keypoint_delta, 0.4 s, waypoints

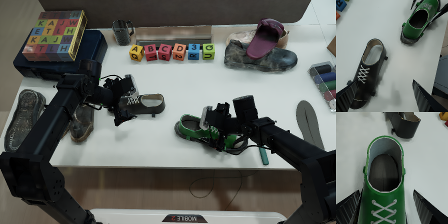R 88 797 355, -69 67 29, 27 -13 95, 86. L -172 698 400, 56 81 20, 31 1 -95, 87. Camera 853, -6 88 47, 100 6 0

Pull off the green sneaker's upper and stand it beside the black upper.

R579454482501500484504513494 L647502509448509433530514452
